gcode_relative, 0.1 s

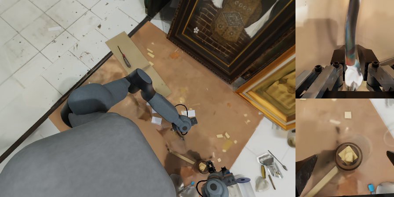R 356 -328 173, 36 -7 -93, -20 -98 0, 101. L 384 -17 14, 16 -5 -99, -29 -96 0, 18. Camera 108 11 1199, 15 23 -96, 84 -55 0

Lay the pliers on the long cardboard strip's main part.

T1 G91 G1 X0.0 Y0.0 Z0.0 A0.0 B0.0 C0.0 S101.4
T2 G91 G1 X-0.4 Y0.3 Z5.4 A0.0 B0.0 C0.0 S0.0
